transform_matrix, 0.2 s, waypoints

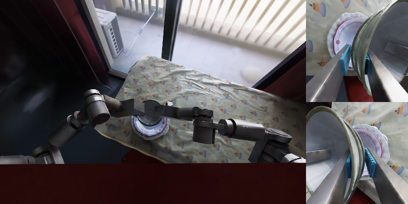R 323 -44 120, 35 39 -85, 0 -91 -42, 20. L 321 63 120, 17 -42 -89, -1 -91 42, 20. Base. Head 0 62. Camera 61 0 749, 46 -1 -89, -1 -100 1
right matrix: 0.938 -0.001 0.347 0.323 -0.146 -0.908 0.392 -0.044 0.315 -0.418 -0.852 0.120; gripper: 0.020
left matrix: 0.985 -0.008 0.174 0.321 0.066 -0.907 -0.415 0.063 0.161 0.420 -0.893 0.120; gripper: 0.020
base: 0.000 0.000 0.000
head: 0.000 1.083

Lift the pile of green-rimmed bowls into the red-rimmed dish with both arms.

right matrix: 0.938 -0.005 0.346 0.321 -0.148 -0.909 0.389 -0.044 0.313 -0.416 -0.854 0.107; gripper: 0.000
left matrix: 0.986 -0.009 0.169 0.320 0.063 -0.908 -0.415 0.064 0.157 0.419 -0.894 0.108; gripper: 0.000
